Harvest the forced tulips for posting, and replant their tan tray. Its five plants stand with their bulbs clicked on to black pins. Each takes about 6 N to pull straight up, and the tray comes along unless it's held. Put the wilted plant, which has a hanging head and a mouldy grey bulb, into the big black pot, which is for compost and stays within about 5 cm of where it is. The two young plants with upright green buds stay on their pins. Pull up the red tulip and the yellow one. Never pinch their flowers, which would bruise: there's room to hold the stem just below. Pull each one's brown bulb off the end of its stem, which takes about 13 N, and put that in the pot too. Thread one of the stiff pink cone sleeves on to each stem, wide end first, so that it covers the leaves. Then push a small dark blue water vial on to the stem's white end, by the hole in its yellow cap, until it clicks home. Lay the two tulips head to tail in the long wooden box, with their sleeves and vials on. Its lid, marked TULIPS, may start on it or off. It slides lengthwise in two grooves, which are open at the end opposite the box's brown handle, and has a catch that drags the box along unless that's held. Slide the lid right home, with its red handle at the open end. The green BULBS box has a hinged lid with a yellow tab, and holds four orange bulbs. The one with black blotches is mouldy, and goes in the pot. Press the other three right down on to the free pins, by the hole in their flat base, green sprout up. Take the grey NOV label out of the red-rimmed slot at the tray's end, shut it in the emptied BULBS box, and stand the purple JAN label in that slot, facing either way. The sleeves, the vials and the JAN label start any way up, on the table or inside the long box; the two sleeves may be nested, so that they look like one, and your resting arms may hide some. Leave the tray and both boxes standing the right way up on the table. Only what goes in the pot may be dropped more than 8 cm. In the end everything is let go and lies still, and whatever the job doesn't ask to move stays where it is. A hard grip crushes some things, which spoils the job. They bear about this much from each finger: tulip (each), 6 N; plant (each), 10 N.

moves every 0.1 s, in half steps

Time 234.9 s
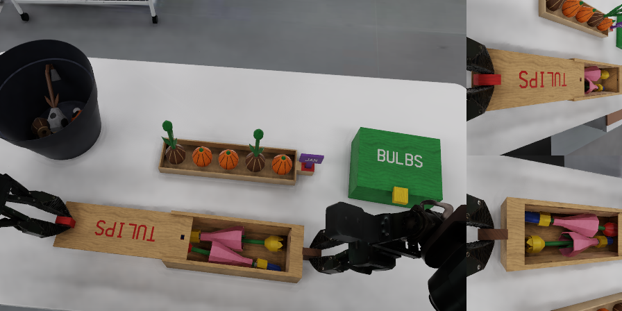C563 R534700299451587505511500599014e607620225 L422694312569572492489500401014e363603246

L554496492
L554496492
L568498493
L557496493
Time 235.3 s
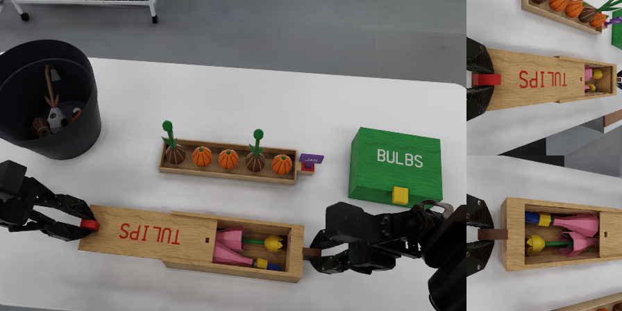C563 R534700299451587505511500599014e607620225 L433694310569572492489500401014e363604246

L557494493
L568496493
L559496494
L557496495
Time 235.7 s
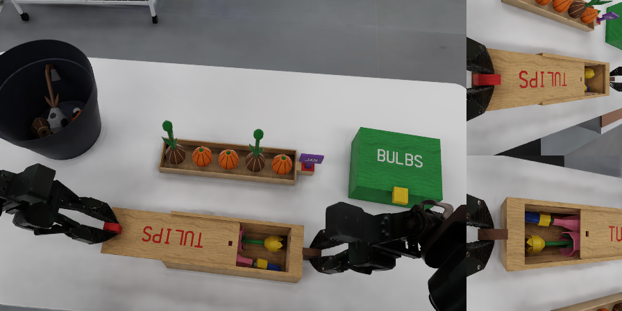C563 R534700299451587505511500599014e607620225 L444694309569572492489500401014e364606248

L568496493
L559494494
L557494495e514528504
L566496494e517536507
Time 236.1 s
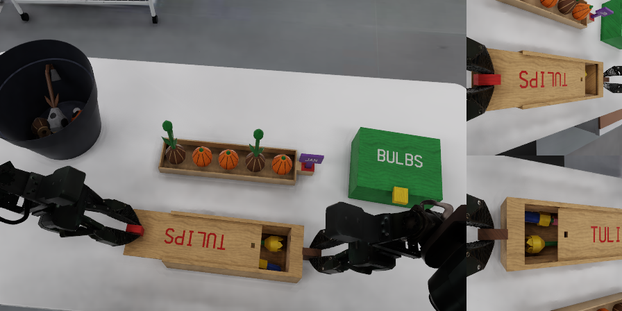C563 R534700299451587505511500599014e607620225 L456694308569572492489500401014e366610249

L557494493
L547496496
L547496496
L547496496
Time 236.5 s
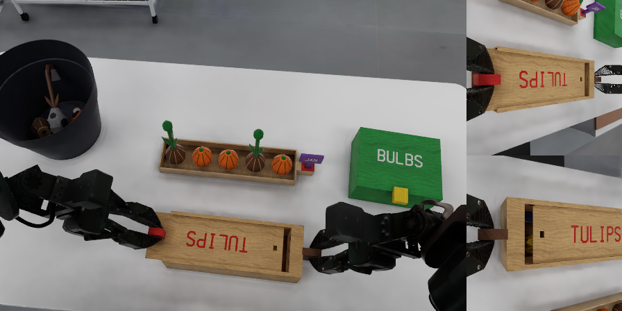C563 R534700299451587505511500599014e607620225 L465694307569572492489500401014e369614251

L531496498
L525496498
L523496500
L525496500
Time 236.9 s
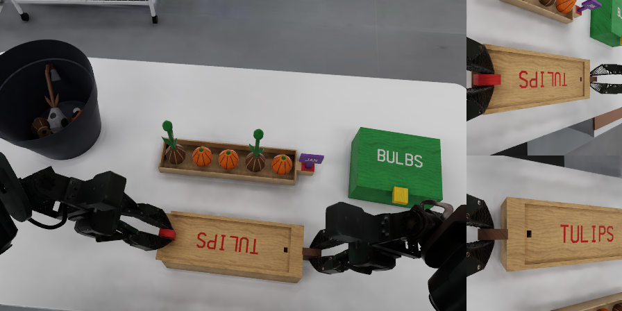C563 R534700299451587505511500599014e607620225 L469694306569572492489499401014e371616252

L515496501
L515498499
L518498498
L523498498
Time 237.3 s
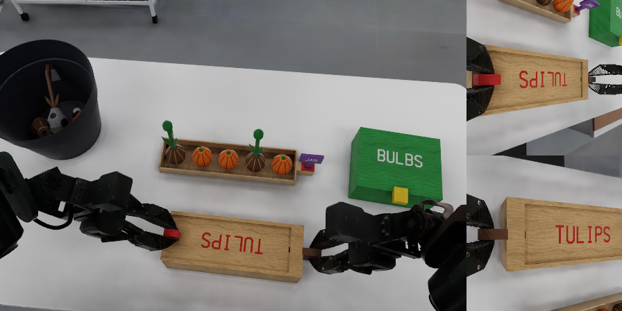C563 R534700299451587505511500599014e607620225 L472694306569572492489500401014e371617252

L523498498
L516498499
L512498498
L512496498
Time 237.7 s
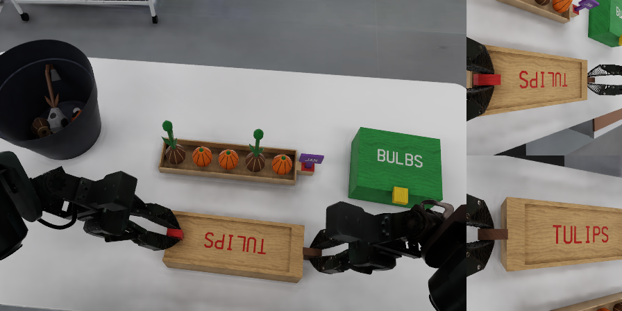C563 R535700299451587505511500599014e607620225 L473694306569572492489500401014e372618253

L512496498
L512498498
L512498498
L511496496
L511496496
L512496498
L512496498
L511498496
L511498496
L512496498
L512496498
R499500498500500500524 L506496498499502498524
R499500498500500500524 L501496497499502498524
R499500498500500500520 L502498499499500498520
R503500501500500500509 L498500501500500500508
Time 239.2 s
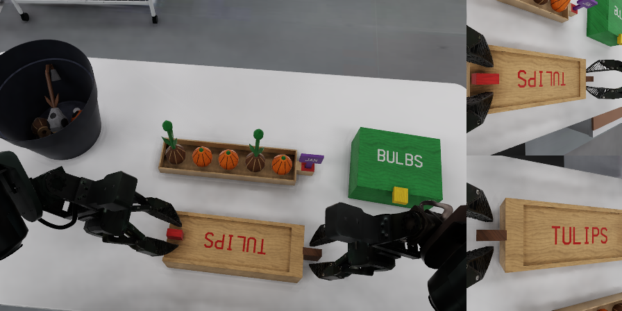C563 R534700298451587505511500599035e608620225 L473694306569572492488500401035e372617253

R513474500 L488474502
R525448498 L475446502
R548436498502500499524 L455432511502500499523
R564438495500500500523 L439434513502500499523
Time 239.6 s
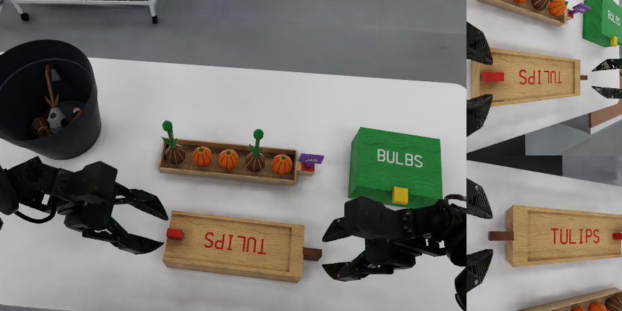C563 R538692298450586505511500599042e611614223 L468686306569572491488499401041e368612251

R575440495499500498517 L431436514502500499517
R575440495501500497507 L432436513502500499507
R546466497 L460464507
R518492502 L489488504
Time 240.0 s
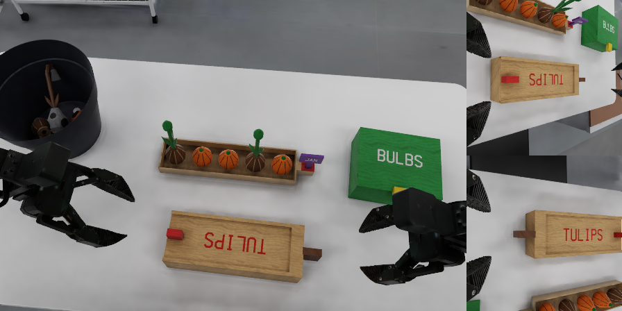C563 R551681297451587505511500599059e617600219 L455675308569572492489500401059e362600247

L503498497
hold
hold
hold
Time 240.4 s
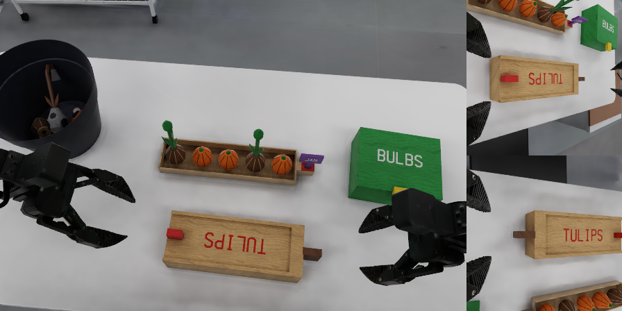C563 R551681297450587505511500599059e617600219 L456675308569572492489500401059e362600247

hold
hold
hold
hold
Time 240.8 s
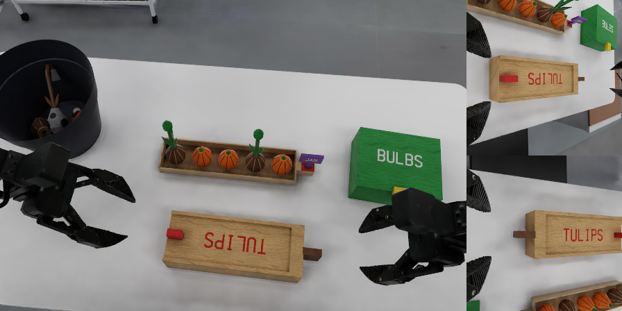C563 R551681297451587505511500599059e617600219 L456675308569572492489500401059e362600247

hold
hold
hold
hold
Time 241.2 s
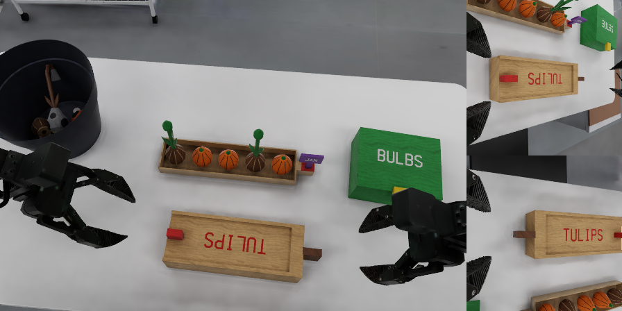C563 R551681297451587505511500599059e617600219 L456675308569572492488500401059e362600247

done
